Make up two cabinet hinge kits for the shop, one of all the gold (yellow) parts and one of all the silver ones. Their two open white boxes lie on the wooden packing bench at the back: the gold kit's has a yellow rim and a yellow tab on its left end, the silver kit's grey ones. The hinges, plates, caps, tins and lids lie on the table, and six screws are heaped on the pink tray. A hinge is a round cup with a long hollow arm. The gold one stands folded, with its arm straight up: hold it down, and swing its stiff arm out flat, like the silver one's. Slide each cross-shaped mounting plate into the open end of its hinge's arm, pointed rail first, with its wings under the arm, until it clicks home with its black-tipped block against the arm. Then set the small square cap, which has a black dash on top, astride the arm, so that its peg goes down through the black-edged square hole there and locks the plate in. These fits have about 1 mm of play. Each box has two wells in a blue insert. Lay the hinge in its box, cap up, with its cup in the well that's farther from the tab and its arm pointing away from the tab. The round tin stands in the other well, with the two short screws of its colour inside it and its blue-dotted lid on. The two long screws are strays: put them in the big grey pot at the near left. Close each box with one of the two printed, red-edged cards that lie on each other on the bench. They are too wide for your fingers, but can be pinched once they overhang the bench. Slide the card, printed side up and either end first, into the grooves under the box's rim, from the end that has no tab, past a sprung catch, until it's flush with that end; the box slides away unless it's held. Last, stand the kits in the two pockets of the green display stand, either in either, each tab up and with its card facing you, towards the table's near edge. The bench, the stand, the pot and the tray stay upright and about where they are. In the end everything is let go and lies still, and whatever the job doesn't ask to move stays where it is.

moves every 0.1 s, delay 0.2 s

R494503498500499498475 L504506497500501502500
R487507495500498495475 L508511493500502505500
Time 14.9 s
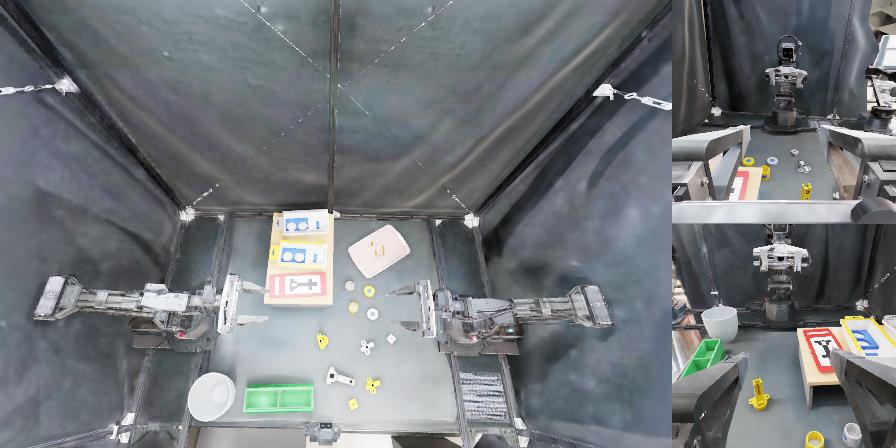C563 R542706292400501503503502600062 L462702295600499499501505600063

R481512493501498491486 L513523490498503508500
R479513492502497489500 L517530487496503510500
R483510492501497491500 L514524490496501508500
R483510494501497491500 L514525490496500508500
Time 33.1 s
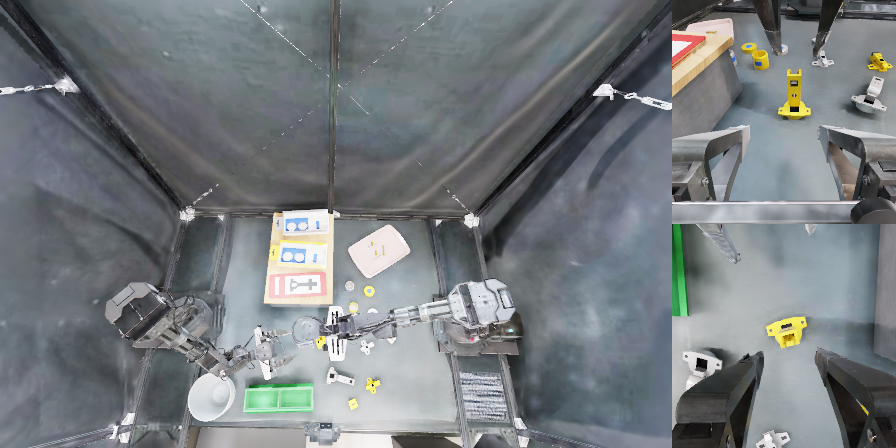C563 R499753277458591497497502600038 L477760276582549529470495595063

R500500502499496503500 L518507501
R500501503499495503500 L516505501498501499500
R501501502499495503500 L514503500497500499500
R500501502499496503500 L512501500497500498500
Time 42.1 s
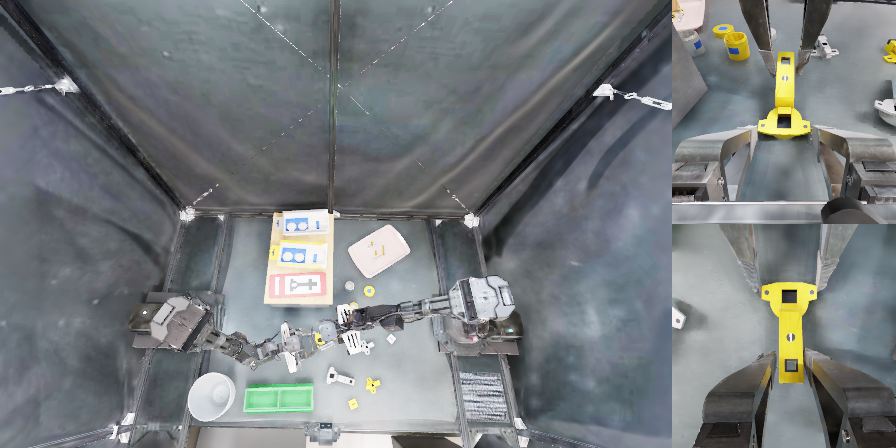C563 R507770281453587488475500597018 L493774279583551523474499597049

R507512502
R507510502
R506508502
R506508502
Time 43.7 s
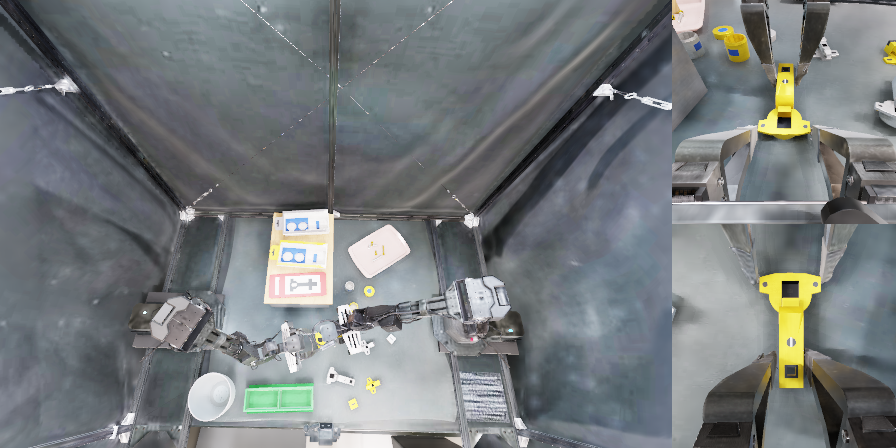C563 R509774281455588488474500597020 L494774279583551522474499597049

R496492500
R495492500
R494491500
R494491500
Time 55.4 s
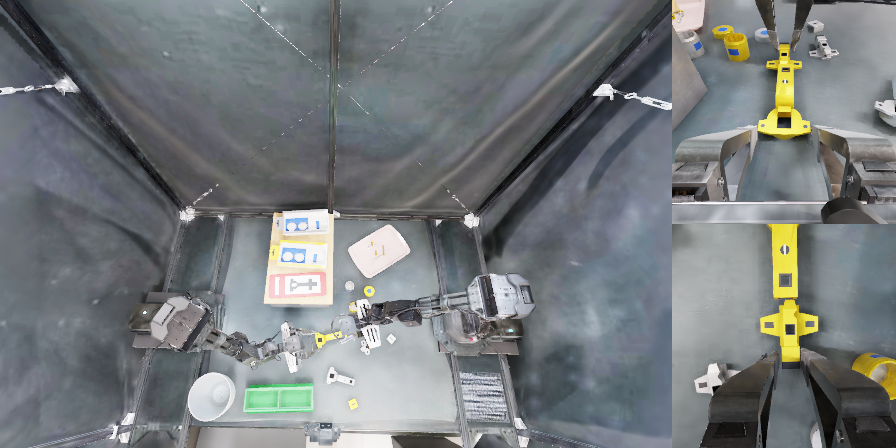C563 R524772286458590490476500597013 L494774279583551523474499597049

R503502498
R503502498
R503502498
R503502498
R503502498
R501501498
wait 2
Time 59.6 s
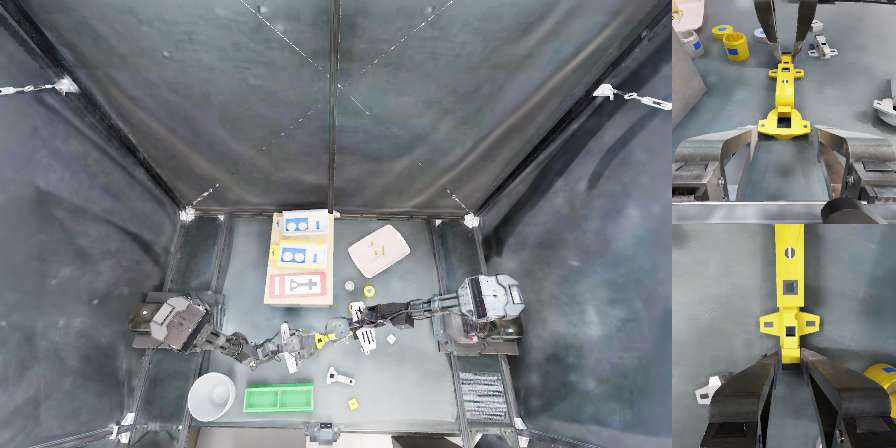C563 R522775284465593490476501597014 L493774278583551522474499597049

R500500500500500500490
hold
hold
hold
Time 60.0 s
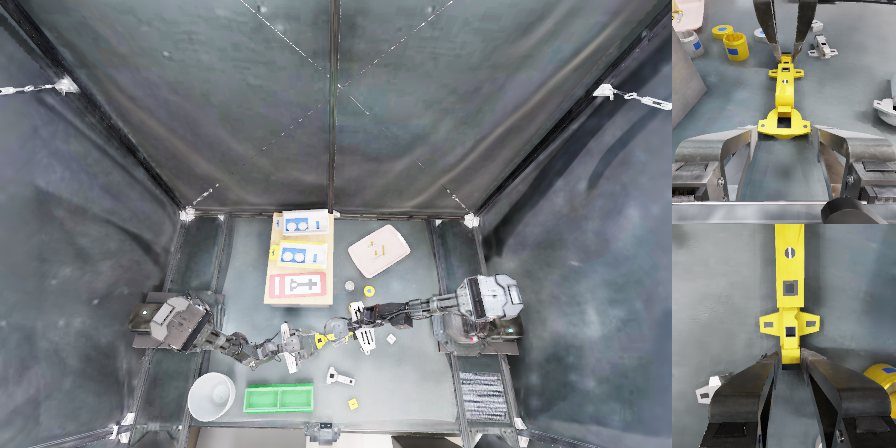C563 R522775284466594490476501597014 L493774278583551522474499597049

hold
R495500499
R493500498
R490500497
R487499497
R484499496
R481498495
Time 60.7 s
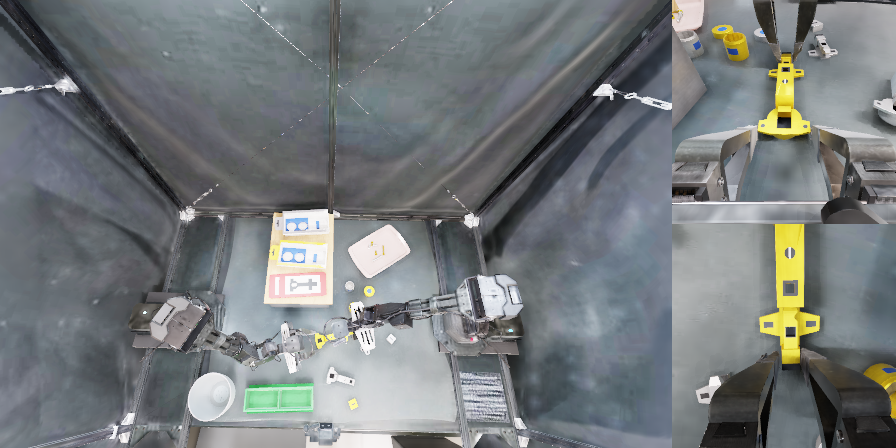C563 R522775284467594490476502597014 L493774278583551522474499597049

R500500500500500500490
R500500500
hold
hold
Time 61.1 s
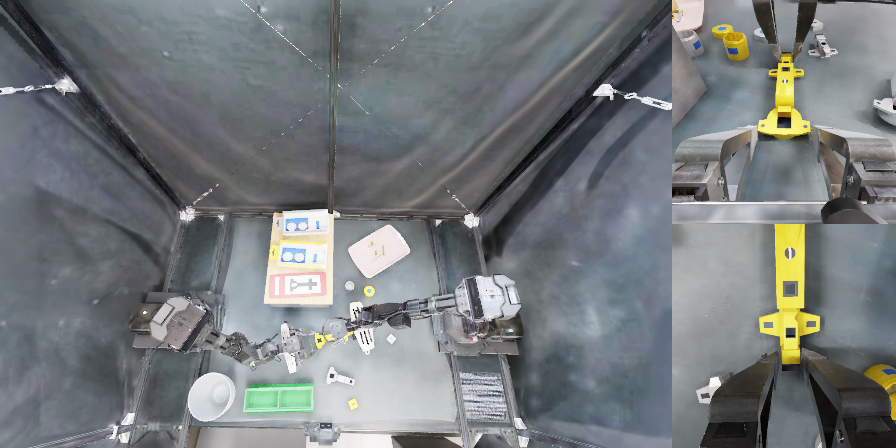C563 R522775284469595491476502597014 L493774278583551522474499597049

hold
R496500499
R493500498
R490500497
R487499497
R484499496
R482499496
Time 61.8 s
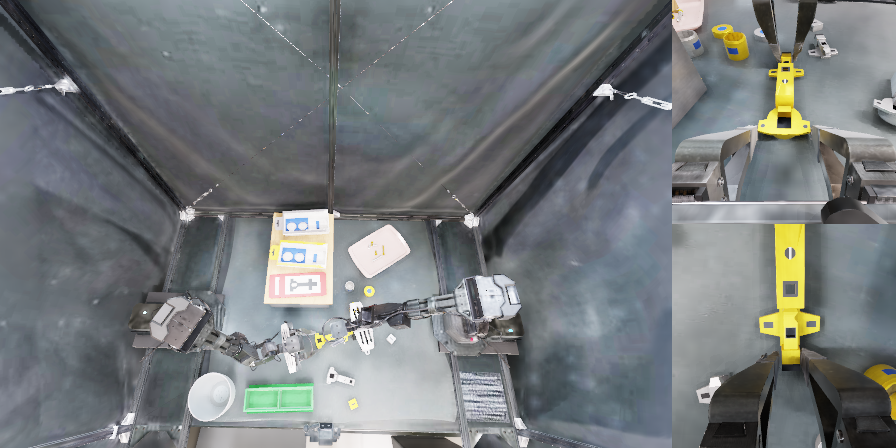C563 R522775284470595491476502597014 L493774278583551522474499597049

R479498495
R500500500500500500490
hold
hold
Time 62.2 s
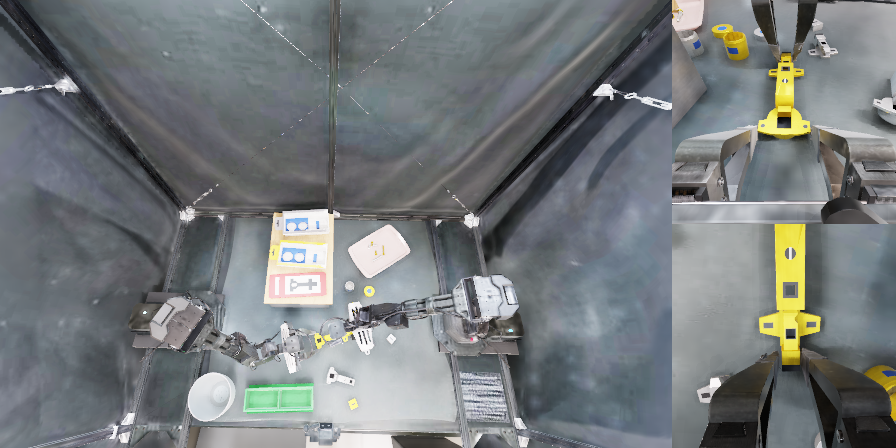C563 R522775284472596491476502597014 L493774278583551522474499597049

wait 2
R501501500
R503500501
R505496501501500507490
R507490502502500513490
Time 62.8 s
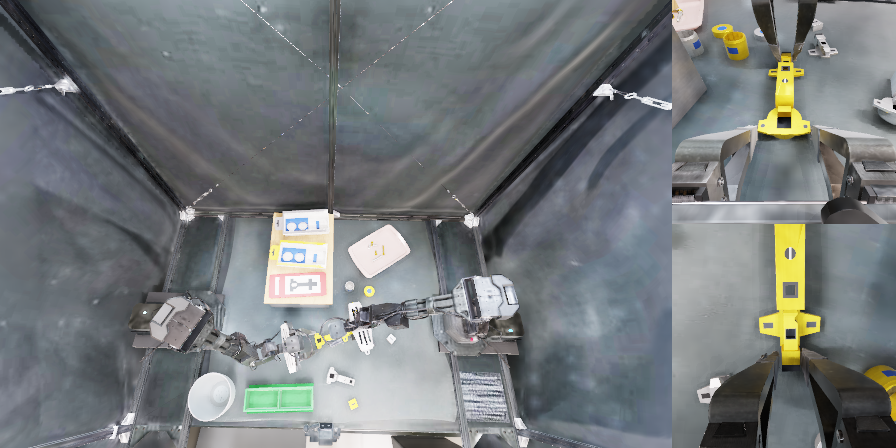C563 R522775284472595491476502597014 L493774278583551522475499597049

R506491501502499511490
R501493500501499506490
R499495500
R499495500
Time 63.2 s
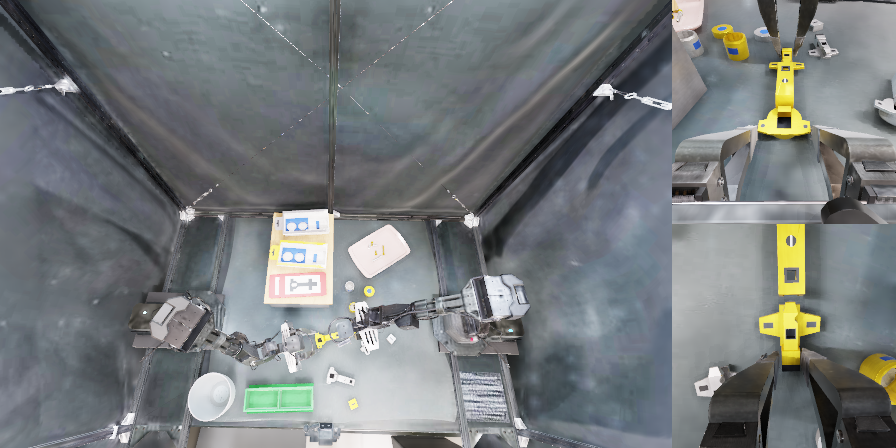C563 R524774285463592493477498597014 L493774279583552522475499597049

R499495500
R498495500
R498496500
R499498500
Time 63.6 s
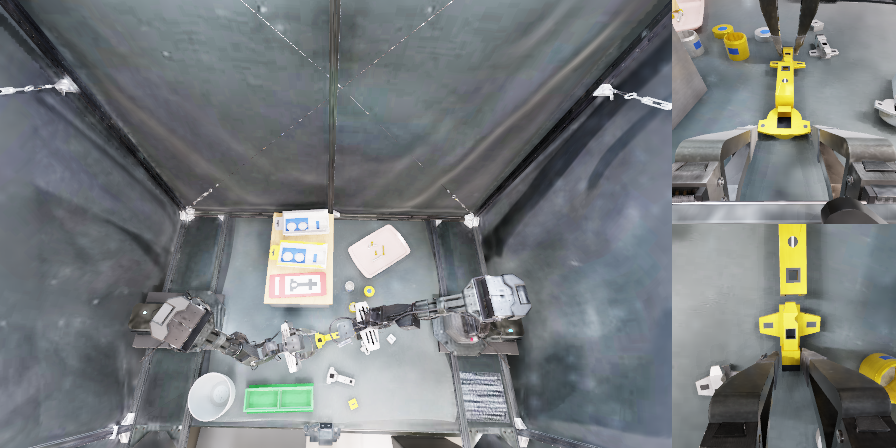C563 R524774285462592492476498597014 L494774279583551522474499597049

hold
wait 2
R502500501
R505500502
R503498503
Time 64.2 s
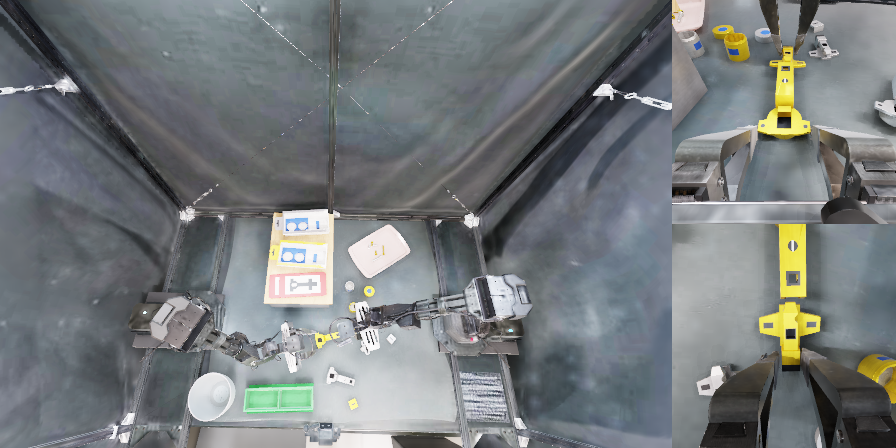C563 R524773285461592492476498597014 L494774279583551522474499597049

R500496504501499500490
R500497503
R499498503
R498498503
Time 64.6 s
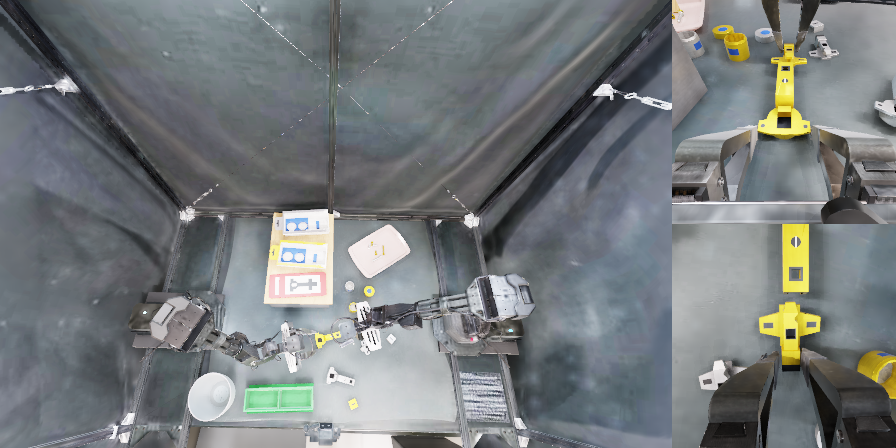C563 R525773285461592492475498597014 L494774279583551522474499597049

R498498503
R498498503
R497498503
R497499503
R498499502
hold
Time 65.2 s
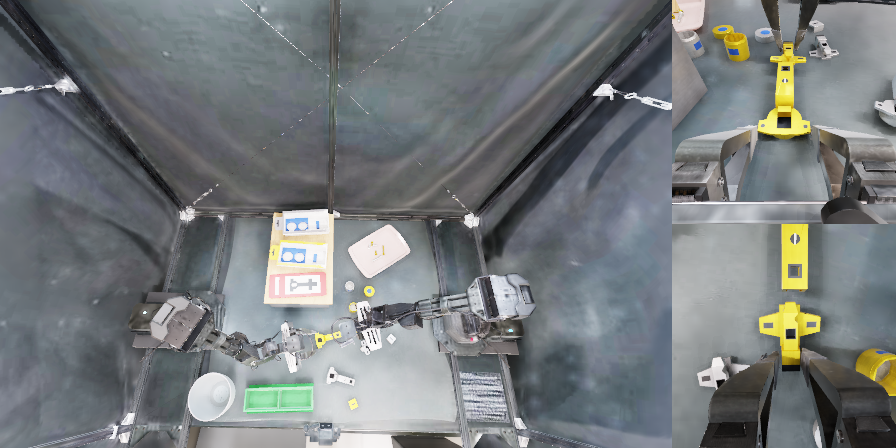C563 R525772285461592492475497597014 L494774279583551522474499597049

hold
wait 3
R498501499
R496501499
R496501499
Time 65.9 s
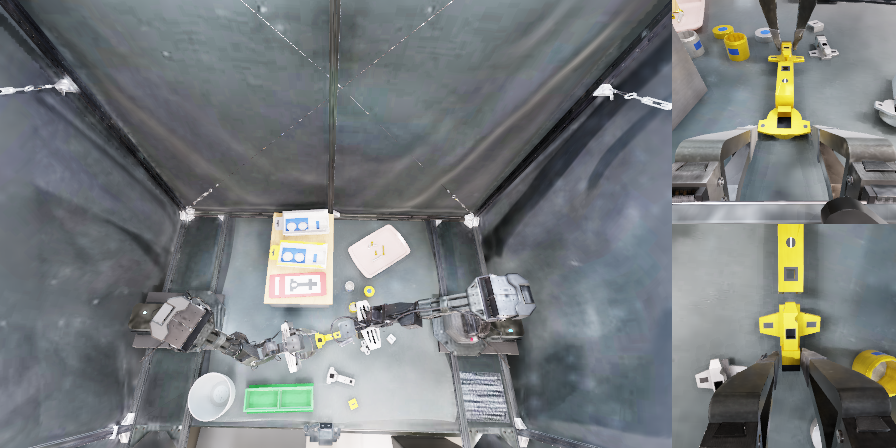C563 R525772285461592493475497597014 L494774279583551522474499597049

R496502498
R496503498
R496503497
R495503497
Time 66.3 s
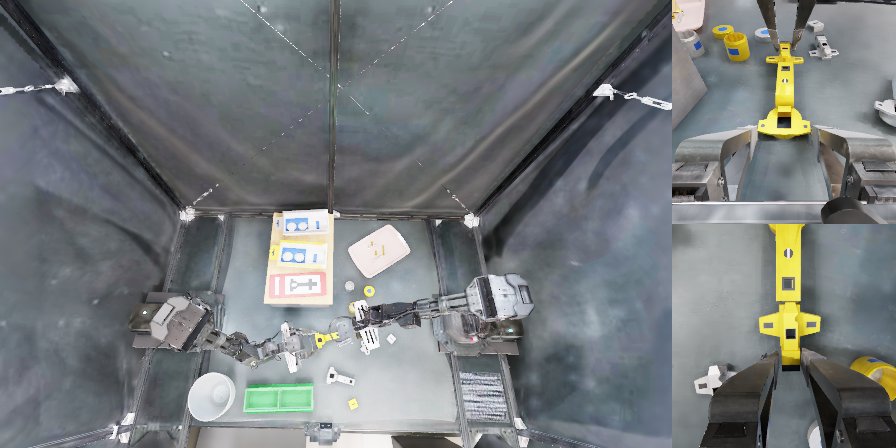C563 R523772285460592493474497597014 L494774279583551522474499597049

R493502496
R492501495
R490499494
R500500500500500500490
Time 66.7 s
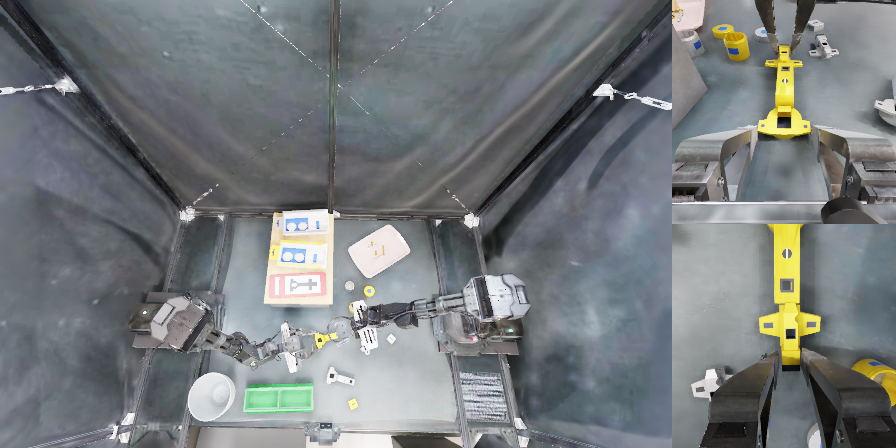C563 R523773286462592493475497597014 L494774279583551523474499597049

R500500500
hold
hold
R502500500
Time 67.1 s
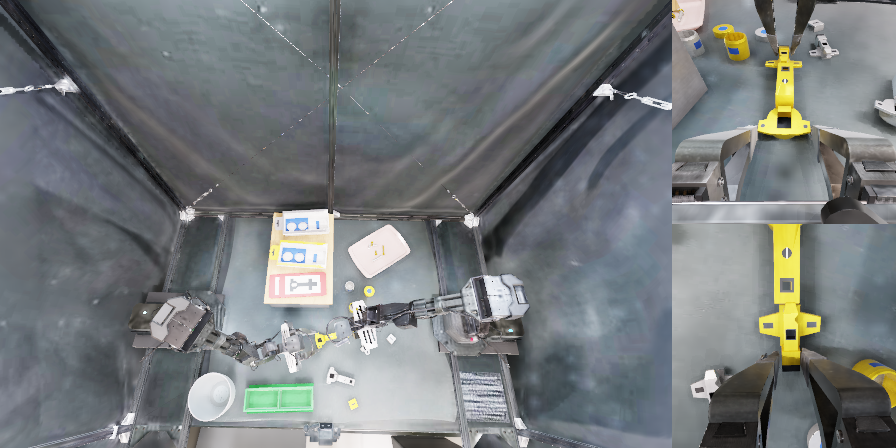C563 R523773286463593493474497597013 L493774279583551523474499597049

R504500501
R506500499500501502490
R507501498500502503490
R507502497
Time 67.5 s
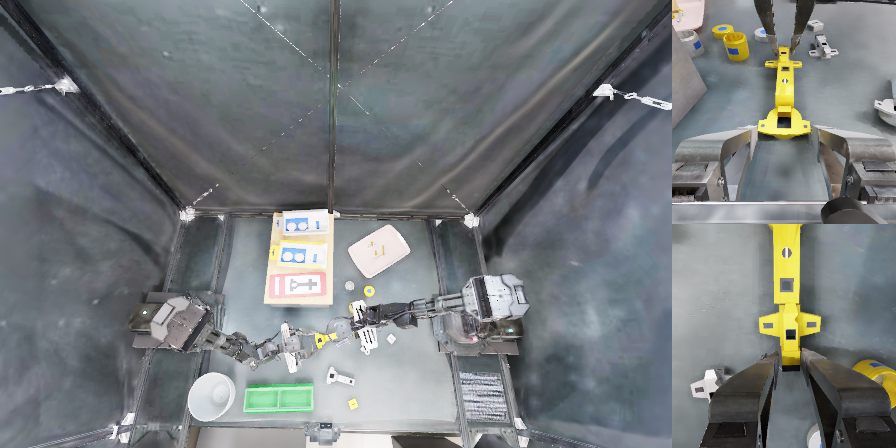C563 R523773286462592493474497597013 L494774278583551522474499597049

R506502497
R505502497
R505502497
R505502498
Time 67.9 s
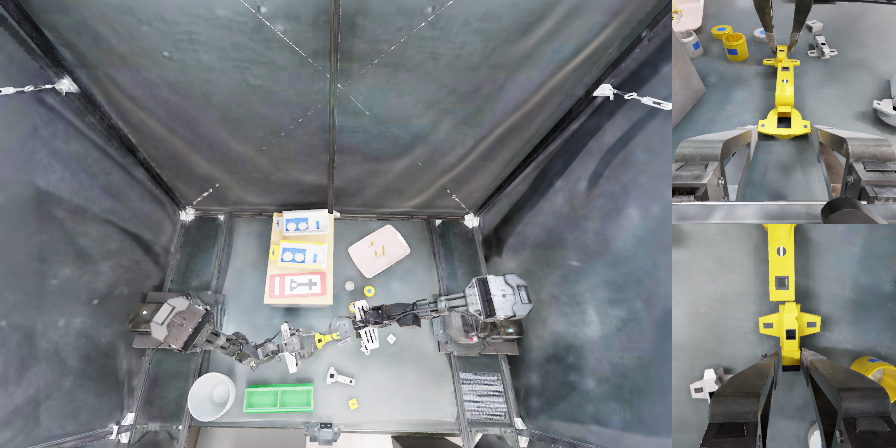C563 R523773286459591494476496597013 L494774278583551522475499597049

R505502498
R503501497
R502501498
hold
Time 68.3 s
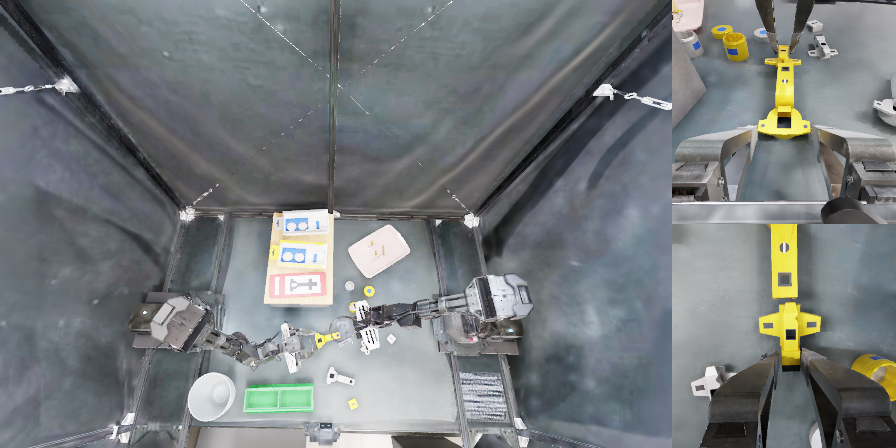C563 R524773286460591494476496597013 L494774278583551522475499597049

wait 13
R498500500
R496500499499499500490
R495500498
R492499499
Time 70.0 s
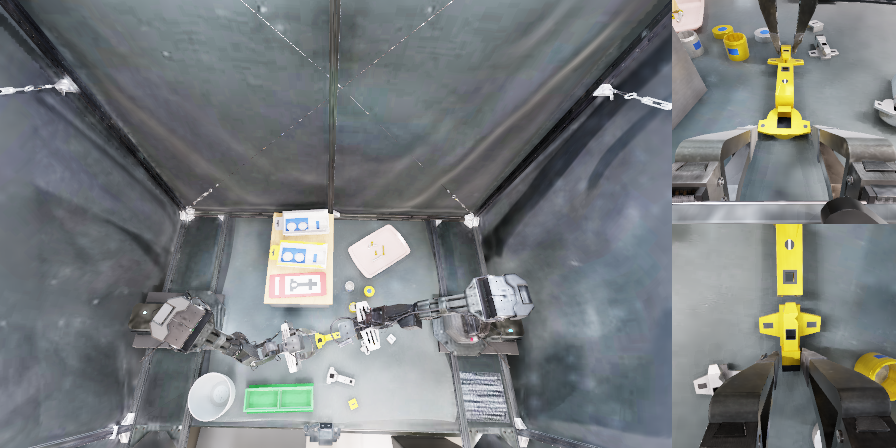C563 R524773285460591493476496597013 L494774278583551522474499597049

R490500499
R489500499
R490501498
R488499498
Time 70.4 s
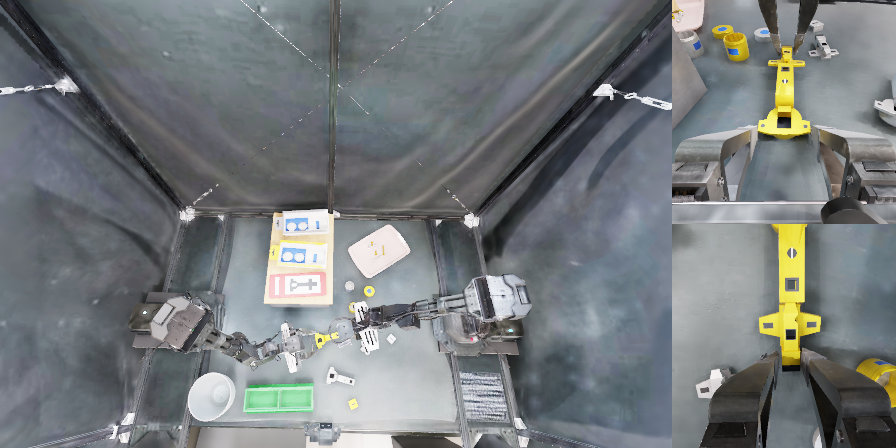C563 R523773285460592493475497597013 L494774278583551522474499597049

R486498497
R485498497
R500500500500500500490
R500500500500500500490
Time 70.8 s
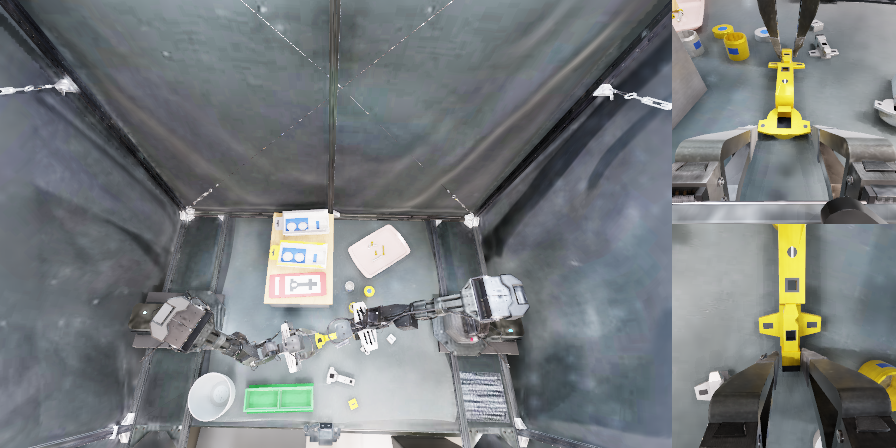C563 R523774285463593493475498597014 L494774278583551522474499597049

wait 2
R502500501499500501490
R504500502498500502490
R507500503497500502490
R505500504
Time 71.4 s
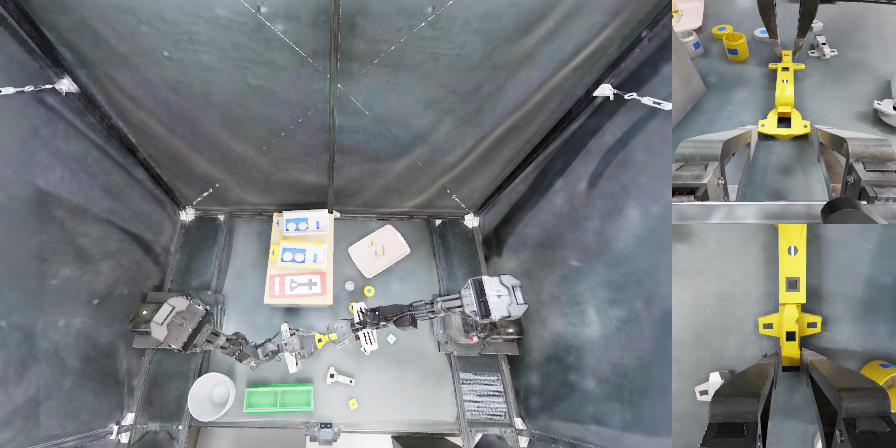C563 R523774284463592492475498597013 L494774278583551522474499597049

R504501504
R502502504
R502502503500501501514
R501501503500501501513
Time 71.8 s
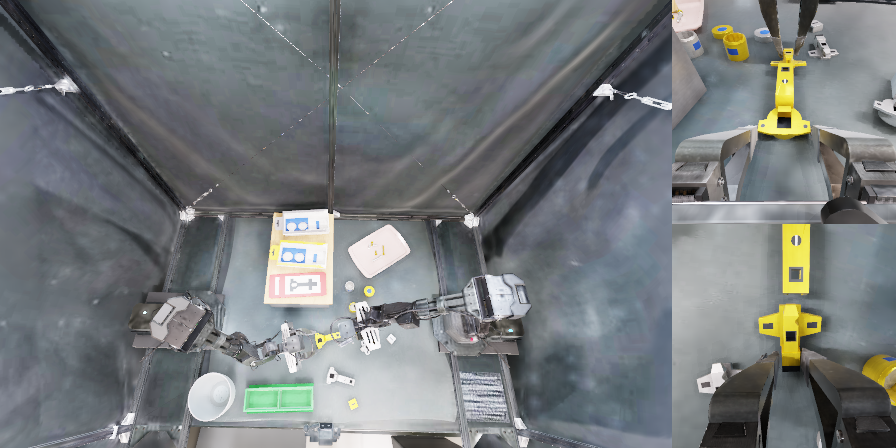C563 R525774284461592490474500597013 L494774278583551522474499597049

R501500503500501500510
R500500503
R500500503
R500500503
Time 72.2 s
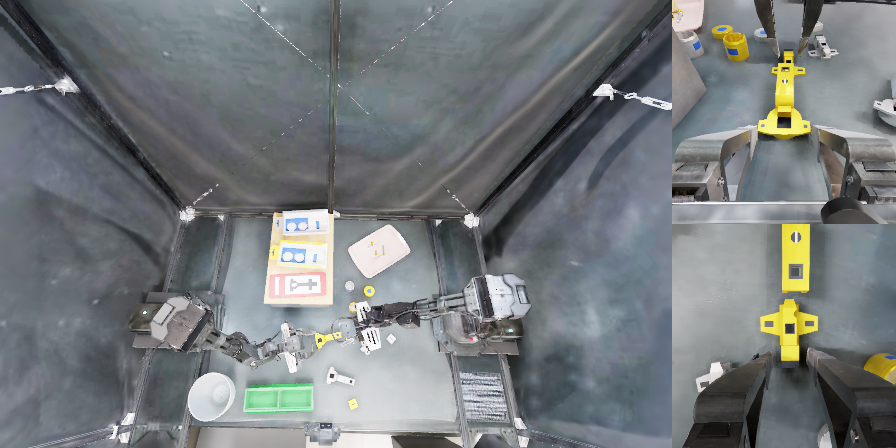C563 R525775284461591490475500597025 L494774278583551522474499597049

R500500502
hold
hold
hold
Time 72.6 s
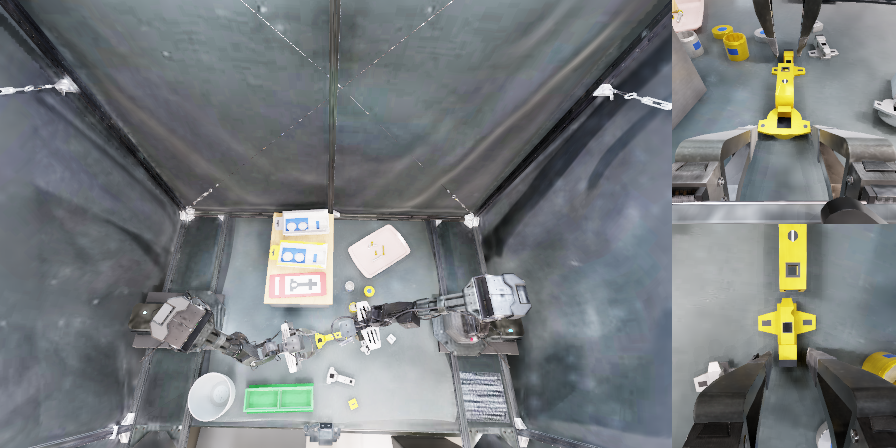C563 R525775285461592490475500597025 L494774278583551522474499597049

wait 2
R499500500
R499500498
R499501497
R498501497
R499501497499499500474
R499501497499499500474
R499501498500499500487
R499502499500500500487
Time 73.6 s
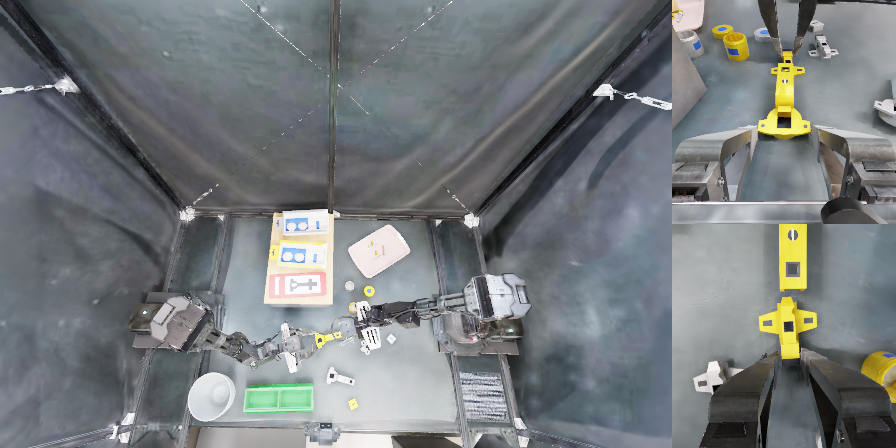C563 R525775285461592490475500597014 L494774278583551522474499597049

R499502499500500500487
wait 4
R500497500
R499493502
R500493502500500501490
R498491503
R498491503
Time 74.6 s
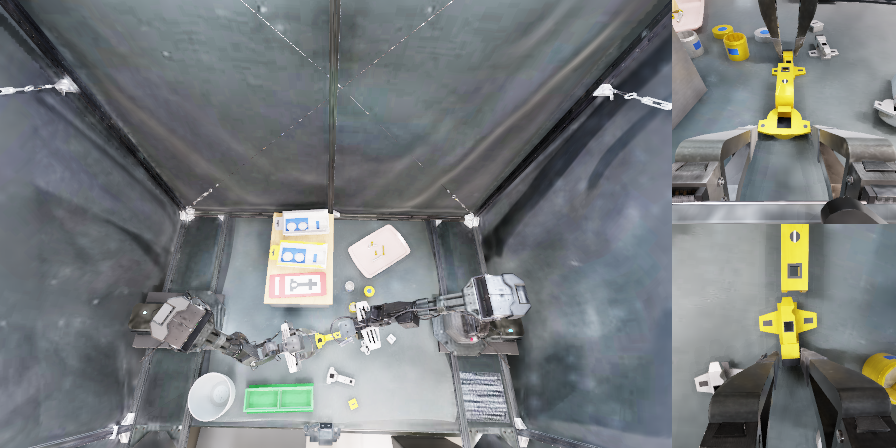C563 R525775285462592490475500597014 L494774278583551522474499597049

R499493502
R499494502
R499495503
R499495502
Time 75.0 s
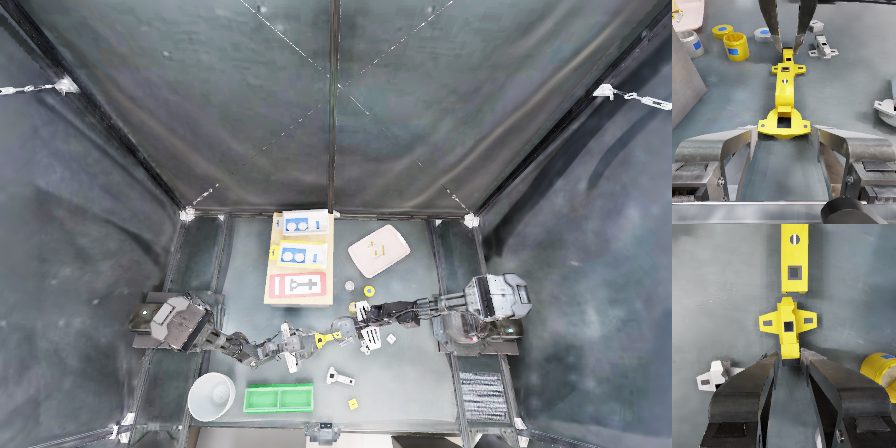C563 R525774285461592489474500597014 L494774278583551522474499597049

R499495503
R499496502
R500498501
hold
hold
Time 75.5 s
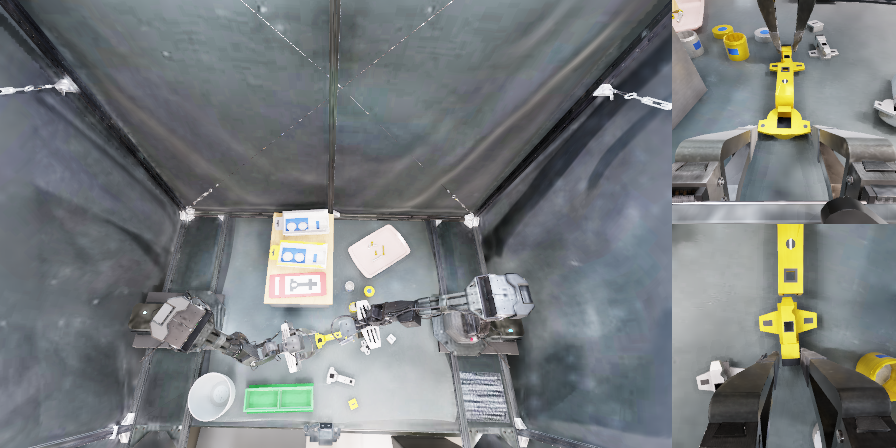C563 R525773285460591490475500597014 L494774278583551522474499597049

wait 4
R500500500499502500490
R501501500498503499490
R500500500498504499490
R500499500498504500490
R498500500
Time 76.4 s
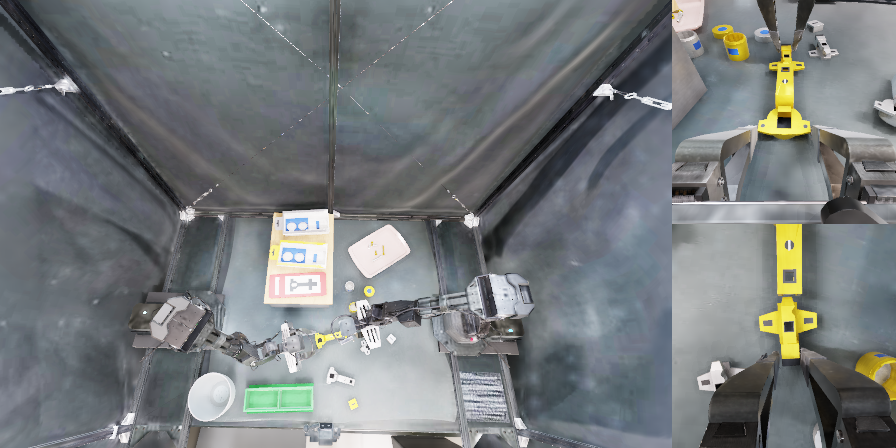C563 R525773285460591489476501597013 L494774278583551522474499597049

R496500499
R494500499
R492500499
R492500498
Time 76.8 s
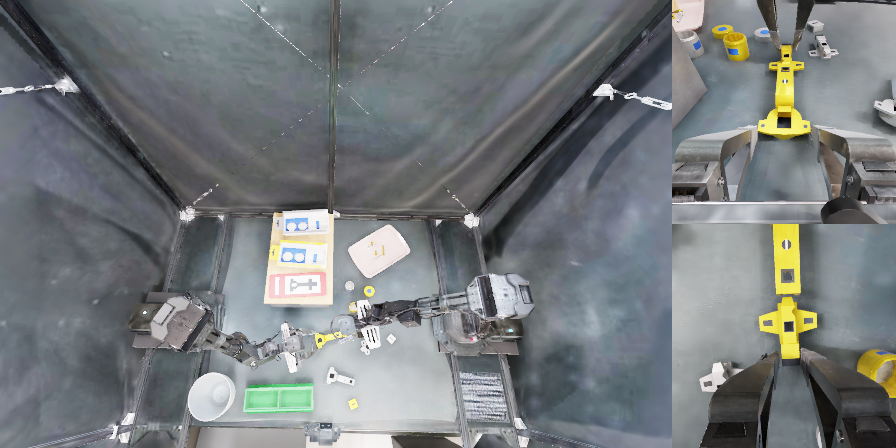C563 R525772285460591489478502598013 L494774278583551522474499597049

R492500497499500500490
R494501497
R495501498
R497501498
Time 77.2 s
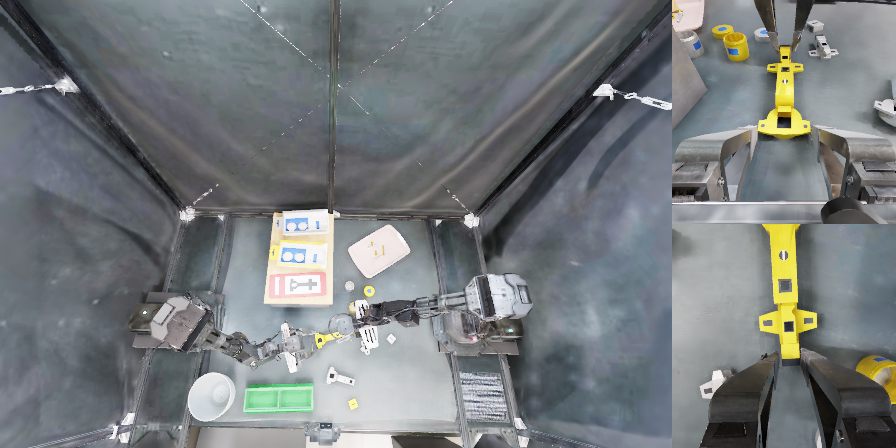C563 R523772285460591489479502598013 L494774278583551522474499597049

R497501498
R497501498
R497501498
R498501499
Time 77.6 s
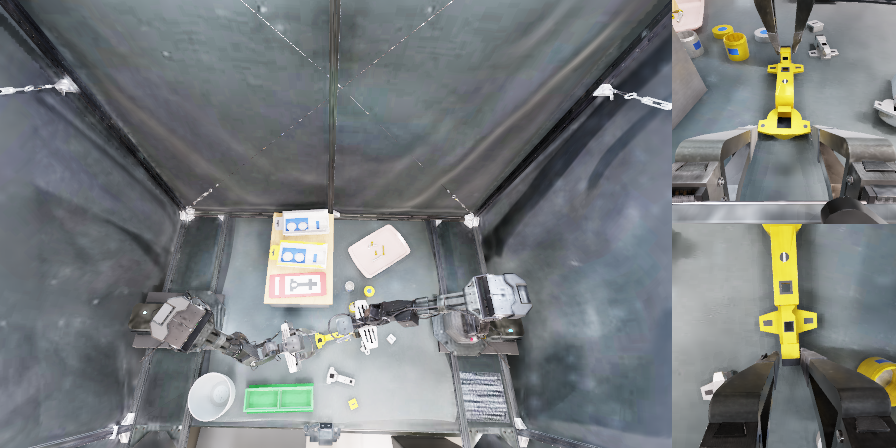C563 R523772285460591489479503598013 L494774278583551522474499597049

R498500500
hold
hold
hold
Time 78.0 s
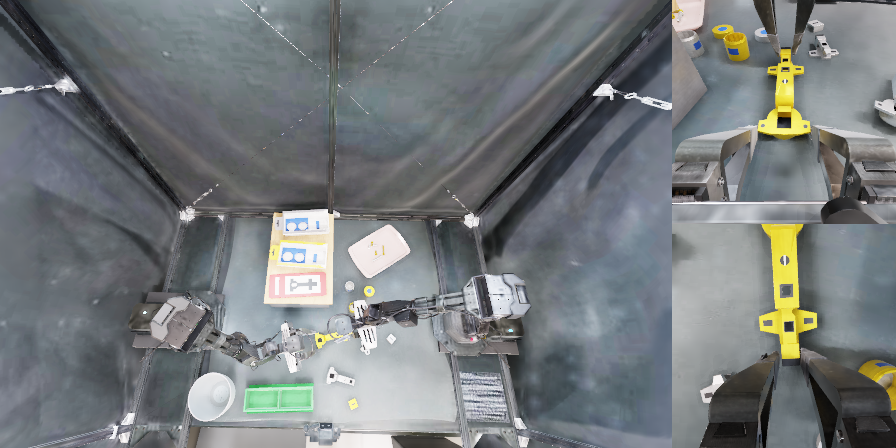C563 R522772285460591489479503598013 L494774279583551522474499597049

R496499499
R494500498
R493500498
R493499498501500499490
R493500498
R493499498
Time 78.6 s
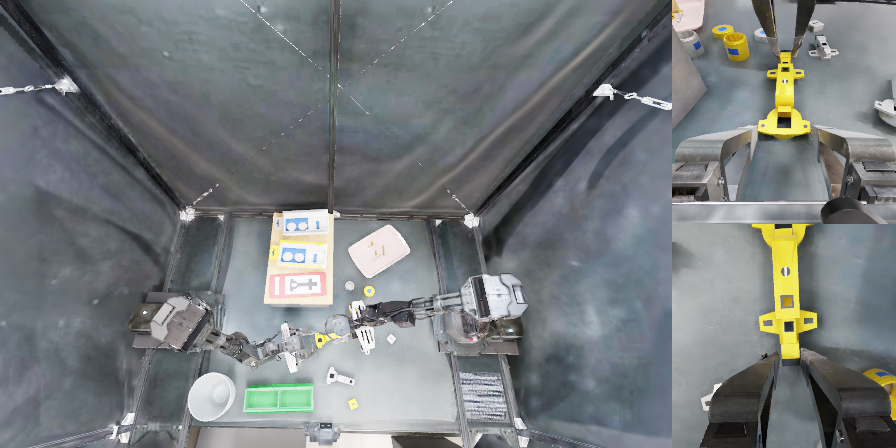C563 R520772284460591489479503598013 L494774279583551522474499597049

R493500497
R492499498
R493500498501501500490
R493499498
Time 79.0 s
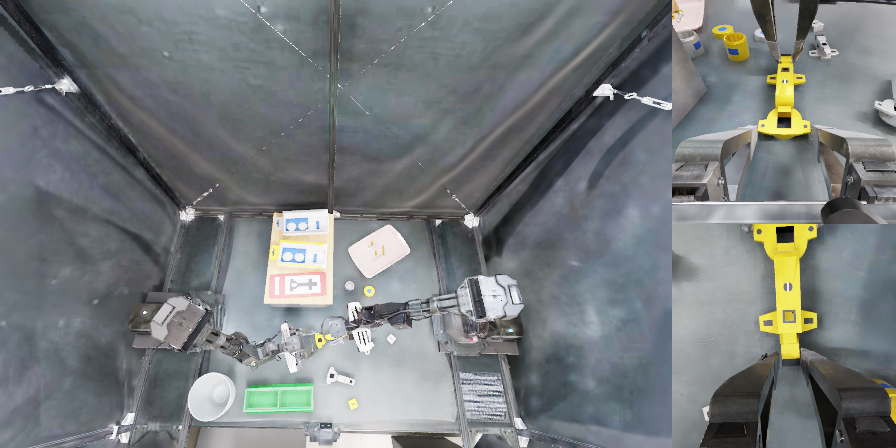C563 R517772283460591489479502598013 L494774279583551522474499597049

R492498499
R494498498
R495498498
R495498498
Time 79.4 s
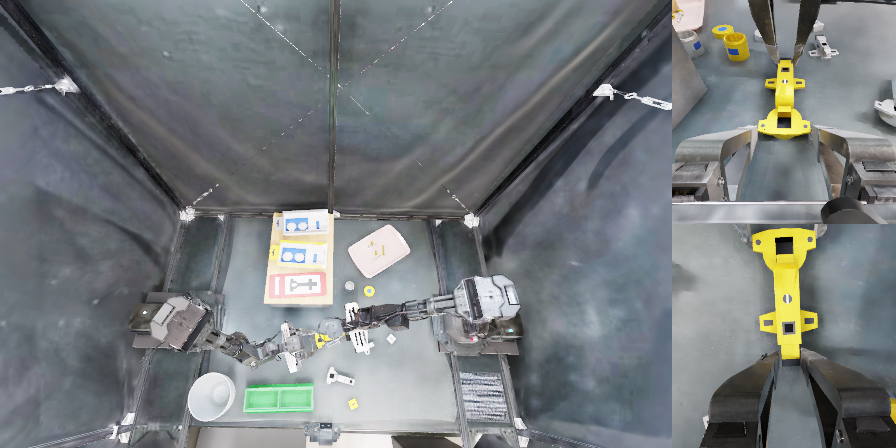C563 R516772283461592491479501598013 L494774279583551522474499597049

R495497499
R495497498
R495497498
R495497498
R495497498
R495497498
R495497498
R495497498
R495497498500501501517
R495497498500501501517
R495497499499500502513
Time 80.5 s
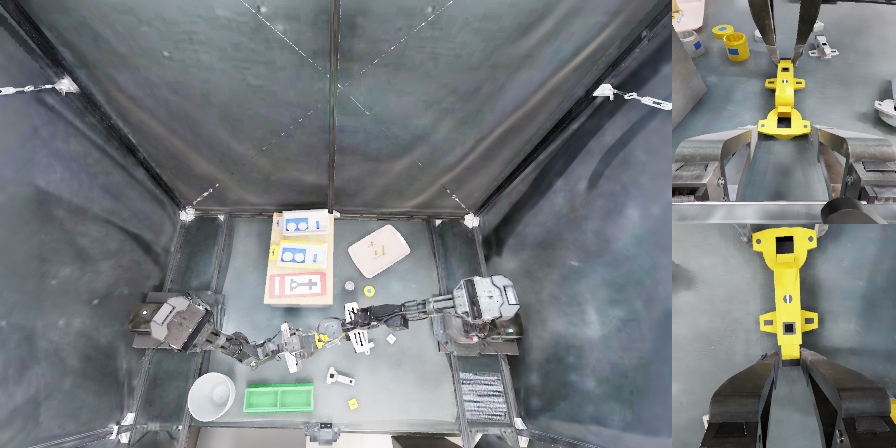C563 R515772283462592491479501598015 L494774279583551522474499597049

hold
R502501500
R502501501
R502501501
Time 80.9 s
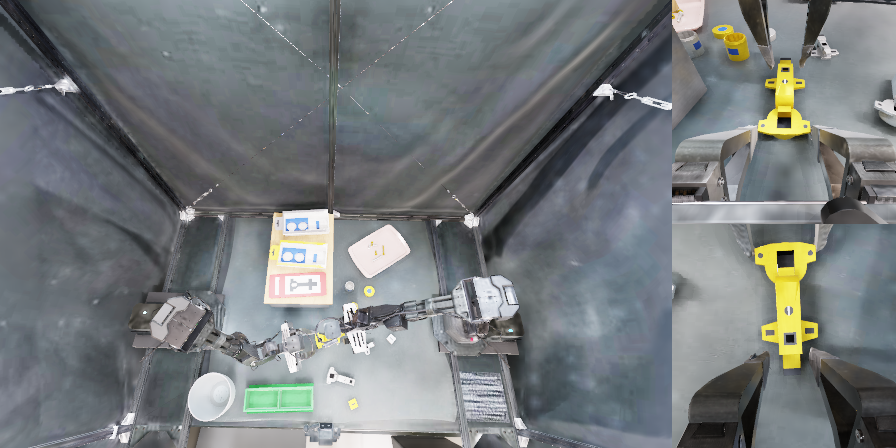C563 R514771282460591490479501598029 L494774279583551522474499597049

R502501501
R502501500
R505493501500500501500
R509486503500501502500
R508478496500499504500 L500501501499500503490
R508476489500497505500 L500500500499500506490
R507482476500495503500 L500499500498500507490
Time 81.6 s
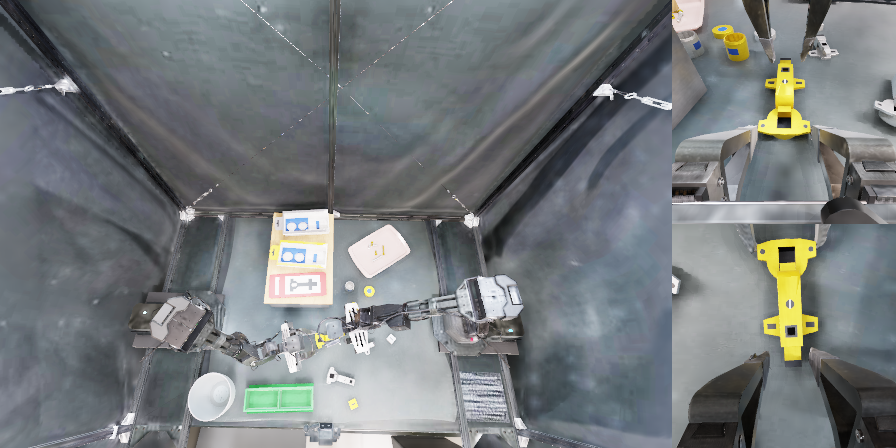C563 R515769282459591490479501598029 L494774279583552522474499597049

R507487463499494500500 L501499500497500508490
R506492467499495499500 L500500500497500506490
R504492467499495499512 L500500500498499503514
R501491464499496499512 L500500499499500501514
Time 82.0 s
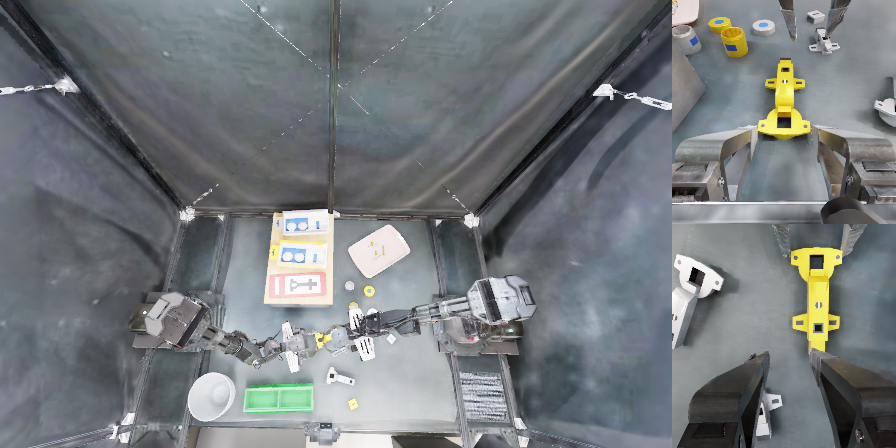C563 R518764274458590487474502597029 L494774279579558521475499597049

R501491459499496499507 L500501499500500501512
R503495455500495498500
R503498456501495497500
R503499457501495497500
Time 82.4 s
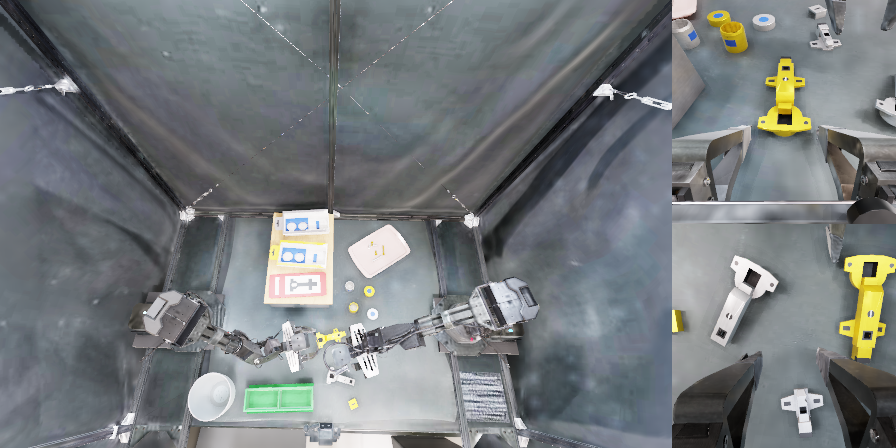C563 R520763262461591485470503595041 L494774279577560521474499597062

R503501457502495497500 L497494499499501499500
R502502456502496497500 L494489498
R503504457502496497500 L491486497499502498500
R502510460503498497500 L485483496499503498500
